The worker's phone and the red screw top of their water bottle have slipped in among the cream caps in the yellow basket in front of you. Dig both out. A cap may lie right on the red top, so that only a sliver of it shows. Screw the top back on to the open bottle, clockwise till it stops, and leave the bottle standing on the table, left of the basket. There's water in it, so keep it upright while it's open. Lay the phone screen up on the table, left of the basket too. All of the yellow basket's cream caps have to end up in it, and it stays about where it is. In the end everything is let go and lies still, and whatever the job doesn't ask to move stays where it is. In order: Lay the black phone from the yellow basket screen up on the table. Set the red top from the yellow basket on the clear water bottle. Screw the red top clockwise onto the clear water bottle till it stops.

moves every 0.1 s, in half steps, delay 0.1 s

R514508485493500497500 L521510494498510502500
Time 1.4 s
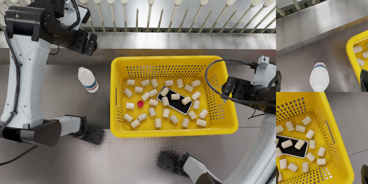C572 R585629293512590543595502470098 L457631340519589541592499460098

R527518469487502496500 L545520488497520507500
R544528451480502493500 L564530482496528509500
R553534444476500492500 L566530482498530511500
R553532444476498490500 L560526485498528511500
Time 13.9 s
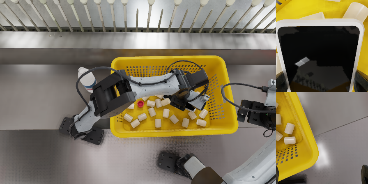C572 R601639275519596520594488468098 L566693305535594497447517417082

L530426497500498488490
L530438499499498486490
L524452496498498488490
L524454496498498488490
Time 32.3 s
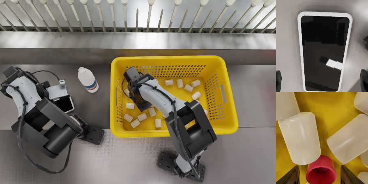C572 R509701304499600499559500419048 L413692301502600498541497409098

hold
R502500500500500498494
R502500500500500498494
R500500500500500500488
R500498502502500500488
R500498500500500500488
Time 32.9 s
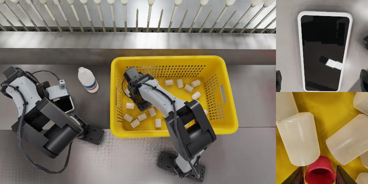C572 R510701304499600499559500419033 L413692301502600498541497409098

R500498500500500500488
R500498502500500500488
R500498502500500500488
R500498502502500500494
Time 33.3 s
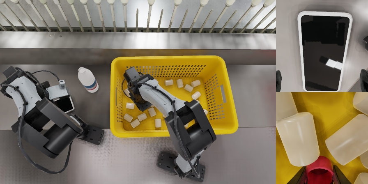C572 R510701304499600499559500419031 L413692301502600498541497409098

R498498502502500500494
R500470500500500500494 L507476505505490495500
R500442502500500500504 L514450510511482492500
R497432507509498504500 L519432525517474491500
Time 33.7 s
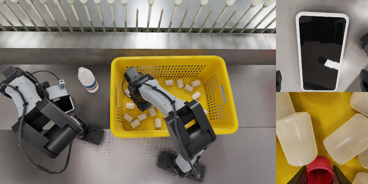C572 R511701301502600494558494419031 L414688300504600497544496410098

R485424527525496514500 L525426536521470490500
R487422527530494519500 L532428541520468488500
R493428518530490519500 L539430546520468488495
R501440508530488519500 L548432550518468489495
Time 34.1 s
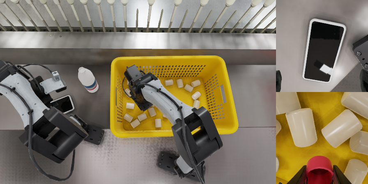C572 R510692303495600505559507419031 L417675304506600506557501418096

R505446503530486519500 L552432549516468489500
R503454504523488514500 L540454539512474490500
R505454503523488514500 L543458537512472486495
R507454507525488516500 L555456535509472484495
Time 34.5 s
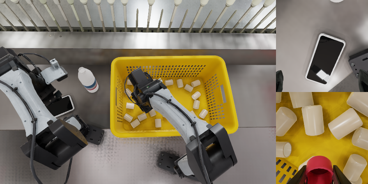C572 R510687302487598516562521424031 L422666309508599513568504426091

R511446504528488517500 L566444541511470482500
R509450506525490514500 L551458533509474484500
R509452504525490514500 L556462528507472482495
R511456504527488515500 L568464526502474479495
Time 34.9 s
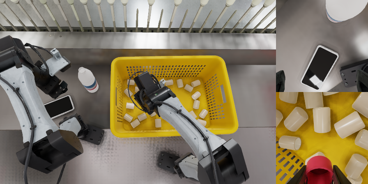C572 R511682302479594526562533429031 L430658314511598518576504435087

R513450502530488517500 L579456530504472477500
R511454502523488514500 L562468525502474479500
R511454502523488514500 L566474518498474476495
R511454502527488515500 L576474515493474473495
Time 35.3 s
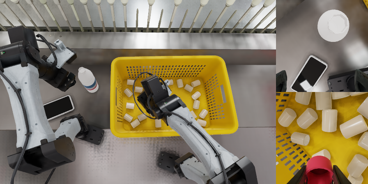C572 R513678301471589536562546436031 L439651317516596521582499443082

R512448500532486517500 L588470516491472471500
R508456499525488512500 L565480512492476477500
R508456499525488514500 L568484506487476476495
R508456499529486515500 L580484502483476473495
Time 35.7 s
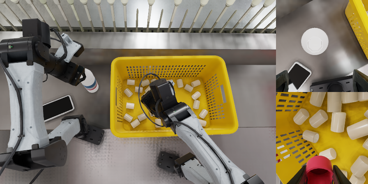C572 R515673300463582544560558444031 L450647318523595521587489452077

R512450498532486517500 L588480502482476471500
R511444496534484518500 L593482497476474470500
R509444494536484518500 L596482491472474471500
R507448493533484516500 L587486488473476472500
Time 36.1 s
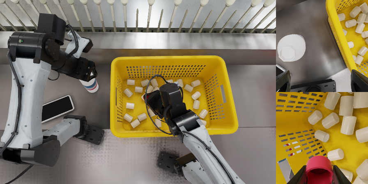C572 R518667299452568556555573458031 L464643317535593514589472463075

R506446489534484518500 L586488482469476473494
R508444488536482520500 L589488478465478474494
R506450489532484517500 L578490480469482477495
R504446487535482516500 L581488475465480476494
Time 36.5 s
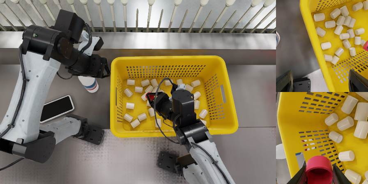C572 R520661298444555563549582471031 L475642315543590506588460475069

R503442485540482517500 L586486468459480477495
R501450486533484514500 L571488475466486480500
R501446482533482516500 L572488471462486481500
R505442481538482517500 L577484466457486477500
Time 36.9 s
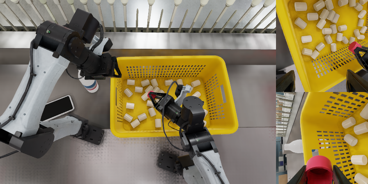C572 R521655297436538567541590488031 L484640311550586496586450489064

R507432474544482520500 L588480457451486476494
R504430469547480522500 L588478457447486475494
R506430464545478522500 L584472460445486476500
R507434462541478523500 L583468462444486474500
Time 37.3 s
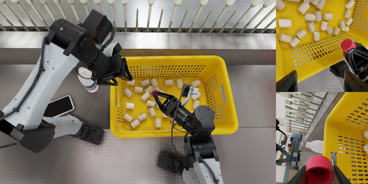C572 R525645295430511570530594516031 L495638305559578481580441508059

R508434456538476521500 L579464463444488474500
R509436452537476522500 L572462462444490474500
R509440450530476519500 L566460463444492474500
R507448452521478516500 L563458466444494474500
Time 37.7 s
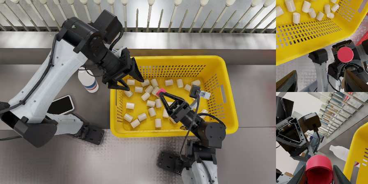C572 R528632288424481563518586548031 L505634300569564468572437529059

R502478469502482512500 L546470473458498481500
R504488479496486511500 L542472476456500482500
R508480478502490510500 L542472476452500480500
R507482484501494508500 L543472478447502479500
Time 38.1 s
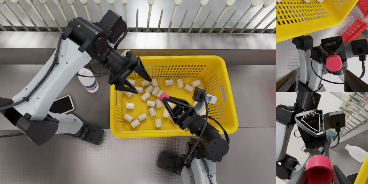C572 R529627283421472554510581557031 L510629297576551460565438544059

R505496493493496505500 L538476475441502480500
R504500497494498503500 L534488475446502483500
R504496497 L530494474451504489500
R504496499 L522498476460504493500
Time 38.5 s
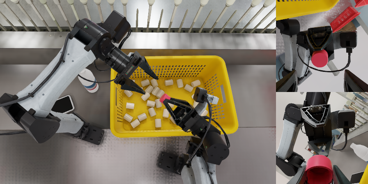C572 R529627282420472553506584554031 L515626295581534452559443557059

R504496499 L520502476473506495500
R504496499 L520506476479506498500
R504496499 L520508474486506499500
R504496499 L515508473486504499500
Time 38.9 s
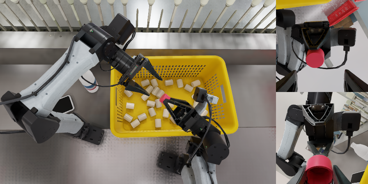C572 R529627282420472553506584554031 L518626294581529449558445561059

R504496499 L507506474486504501500
R504494497 L502506477486504503500
R504494497 L503506481490506500500
R504494497 L503506483492506499500
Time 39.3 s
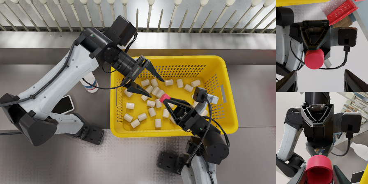C572 R529627282420472553506584554031 L519626293581529450557447563059

R504494497 L503506483493506497500
R504494497 L503506483493506497500
R504494497 L503506483493506497500
R502494498 L503506483493506497500
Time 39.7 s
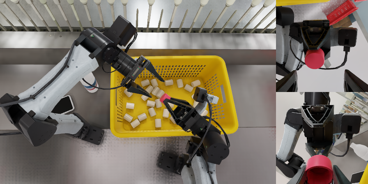C572 R529627283420472553506584553031 L519626293582529450557448563059

R502496498 L503506483493508497500
R502496498 L503506483493508497500
R502496498 L503506483495508497500
R500496498 L503506483493508497500
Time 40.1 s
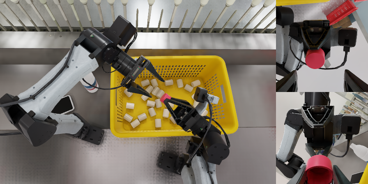C572 R530627283420472553507584554031 L519626293582529450557448563059

R500496498 L503506483493508497500
R500496498 L503506483493508497500
L503506483495508497500
L503506483495508497500
L503506483495506497500
L503506483493506497500
L509516470493508497500
L512526457493508497500
L509524458492506501500
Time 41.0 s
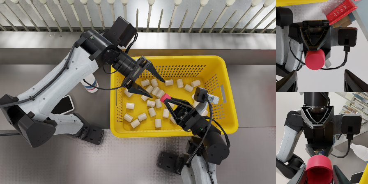C572 R530627283420472553507584554031 L520627292582527449556444561059

L511522461487504506500
L519522470491502506500
L521526470489502508500
L515526473488502510500
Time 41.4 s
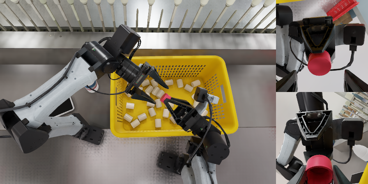C572 R530627283420472554507584554031 L523628288582526448556444561059

L514524477489502508500
L514524479493502505500
L509522480493502505500
L504516487493504505500
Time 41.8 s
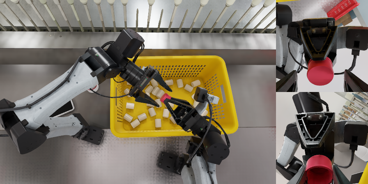C572 R530627283420472554507584554031 L525629286582526448557446563059

L501512496495504505500
L502510498496504503500
L506506499
L506502499
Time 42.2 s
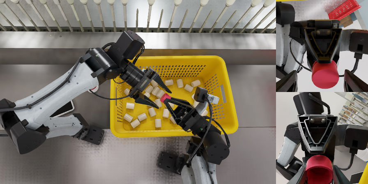C572 R530627283420472554507584554031 L525630286581527448558450564059

L506502499
L506502497
L506504497
L506504497
L506504497
L506504497
R502498500500502500490 L506504497500504498493
L504502497500504498493
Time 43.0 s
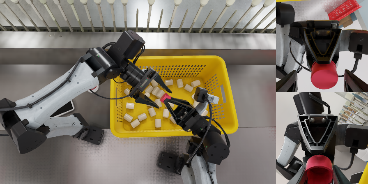C572 R530627283420473554507584553030 L525631286581527448558450564055

L504500497500504498486
L503500495502504498486
L503500495502504498486
L501498496500504498486
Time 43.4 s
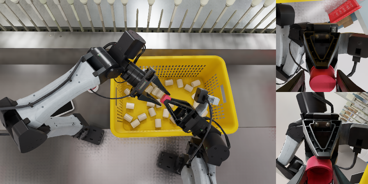C572 R529627282420472553507583555030 L525631286581527448558450564035

L501498496500504498486
R503498504 L501500494500504498486
L501500494500504498486
L501500494500504498493
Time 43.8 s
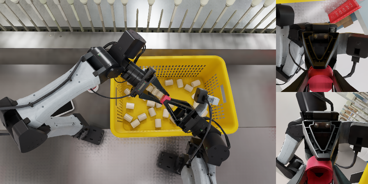C572 R529627282420472553508583555030 L525631286581528448558449563030

L501500494498504498493
R503498504500502502527 L501500494498504498493
R503498504500502502527 L501500494
R500500502500500502516 L501500494
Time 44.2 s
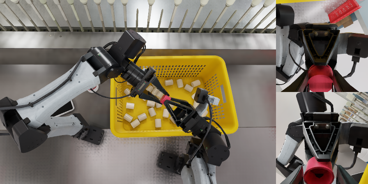C572 R530626282421471554508583555056 L525631286581528448558449563030

L501500494
R498504498 L499500494
R495504497
R495506497 L482494511
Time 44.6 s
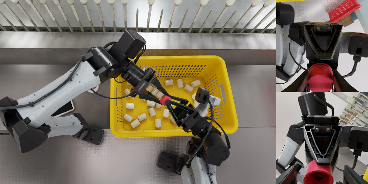C572 R530626282422470555508583556056 L525630286580527447559449563030

R495506497 L462488525
R495506497 L456482537508496501490
R495506497 L457478540520494498490
R495506497 L453488541528488507490
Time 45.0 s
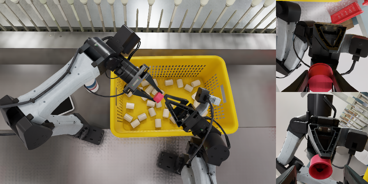C572 R530626282422470555508583556056 L518629289579530447561458567030

R495506497 L448502548532480517490
R495506497 L438520552532476529490
R495506497 L430530551531474535490
R495506497 L426536550532474539490
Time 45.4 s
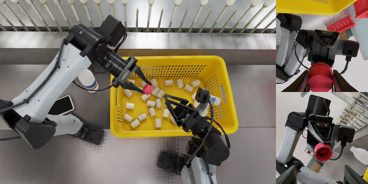C572 R530626282422470555508583556056 L509629296580544460558460571030

R495506497 L422538549532474541490
R495506497 L441528533526482530490
R495506497 L439528532524482530490
R495506497 L429532535521480535490
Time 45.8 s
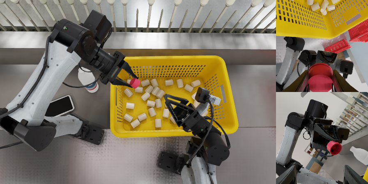C572 R530626283422470555508583556056 L499634302575560474556461573030

R497506496 L440526529518484529490
R497506496 L437526532520482531490
R495506497 L427528534521480535490
R495506497496496499500 L434522528518482531490
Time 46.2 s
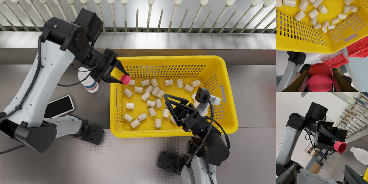C572 R530626282422470554508582556056 L490637307568572486554465577030

R495506497 L428522529518482533490
R495506495 L421522535519480537490
R495504495 L428518529516482534490
R495504495 L424516530517482536490
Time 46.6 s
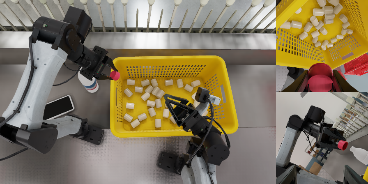C572 R530626283422470555507583555056 L481640312558582497551467580030

R495504495 L415516534517480538490
R495504495 L422514529514482534490
R495504495 L418512527513482536490
R495504495 L410508529513480540490
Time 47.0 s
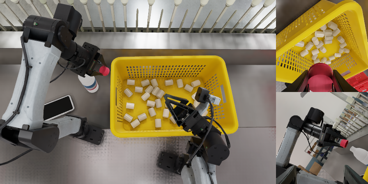C572 R530626283422470555507583555056 L471642317546589506547470583030

R495504495 L420506527513484536490
R497504494 L417506523510482541490
R497504494 L417506523508482541490
R495504495 L422506520507482537490
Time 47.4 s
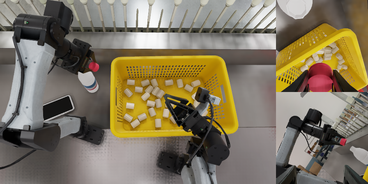C572 R530626283422471555507583555056 L461642321531594515545471585030

R495502495 L426504518505480540490
R495502495 L433500514505480540490
R497502494 L443498512505480536490
R497502494 L454508506499482529490
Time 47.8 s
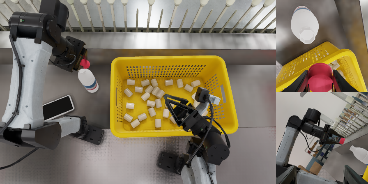C572 R530626283422471555507583555056 L453642323516597519543476587030

R497502494 L466516504496486523490
R495502495 L472520501494488521490
R495502495 L477518498493490518490
R497502494 L481522497492492514490
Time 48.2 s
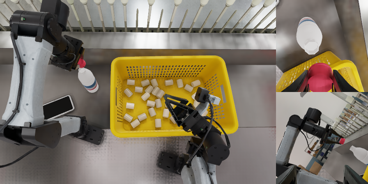C572 R530626283422471555507583555056 L450643324509598519540479589030

R497502494 L485526495492494512490
R495502495 L487530494490496510490
R495502495 L487528496490496510490
R497502494 L487522498494496509490
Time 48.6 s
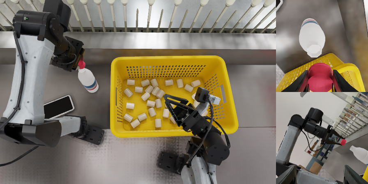C572 R530626283422471555507583555056 L450645324508599515539483590030

R497502494 L487518498496496511490
R497502494 L487514498498496511490
R495502495 L487514498498496511490
R495502495 L487514498498496509490
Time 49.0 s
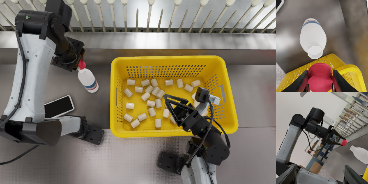C572 R530626283421471555507583555056 L450645324507599514539484590030

R497502494 L487514498498496509490
R497502494 L487512498498496509490
R497502494 L487512498498496509490
R495502495 L487512498498496509490
R495502495 L487512498498496509490
R497502494 L487512498498496509490
R497502494 L489510498498498509490
R497502494 L494506499499498506490
